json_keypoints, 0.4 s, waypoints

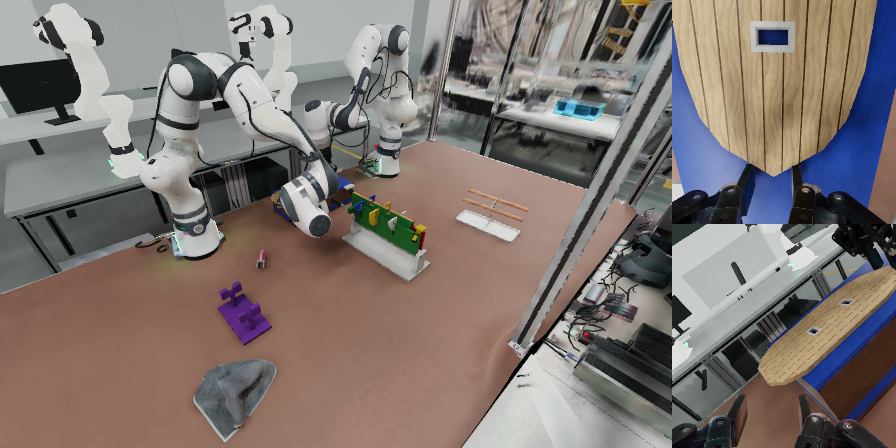R 149 -211 149, -91 23 -34, 38 77 -51, 44. L 22 86 121, -1 21 -98, -100 -3 0, 31. Camera 1050 -716 775, -63 52 -58, 64 77 0
{"right": {"points": [258.7, -238.4, 190.2, 137.0, -235.8, 165.4, 161.7, -186.3, 132.8]}, "left": {"points": [22.3, 60.7, 238.0, -3.7, 85.4, 120.7, 46.8, 86.9, 120.8]}}

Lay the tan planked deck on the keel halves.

{"right": {"points": [258.7, -238.3, 190.2, 136.8, -236.1, 165.7, 161.8, -185.8, 132.5]}, "left": {"points": [21.7, 51.7, 236.3, -4.3, 72.9, 118.4, 46.0, 74.0, 118.2]}}
